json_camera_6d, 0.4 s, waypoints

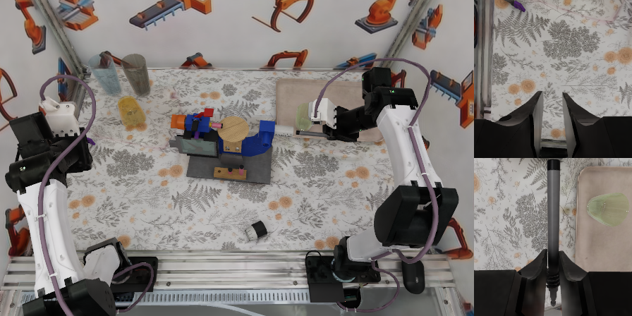R 256 -65 898, -53 16 84, 9 -97 24, 12. L -385 -2 821, -8 -27 96, 99 -8 7, 22. Camera 954, 2 -49 -87
{"right": {"position": [0.256, -0.065, 0.898], "rotation": [-0.846, -0.204, -0.493, 0.091, -0.966, 0.243], "gripper": 0.012}, "left": {"position": [-0.385, -0.002, 0.821], "rotation": [-0.060, -0.960, -0.273, 0.995, -0.081, 0.065], "gripper": 0.022}}

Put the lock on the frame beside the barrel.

{"right": {"position": [0.256, -0.065, 0.898], "rotation": [-0.846, -0.204, -0.493, 0.091, -0.966, 0.243], "gripper": 0.000}, "left": {"position": [-0.426, -0.038, 0.908], "rotation": [-0.363, -0.855, -0.370, 0.849, -0.467, 0.247], "gripper": 0.063}}
